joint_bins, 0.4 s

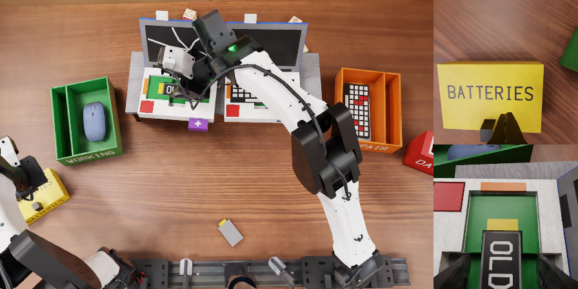R joints 32 134 115 -40 -34 -44, 427 130 125, 6 70 -71, 100 -9 -1, 51. L joints 45 81 53 -46 -1 12, 201 460 106, 19 21 -96, 54 -84 -8, 0. Camera 24 27 902, 31 1 -95, -2 -100 -2

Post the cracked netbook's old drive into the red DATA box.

128 132 132 125 126 125 134 128 128 128 128 128 128 0
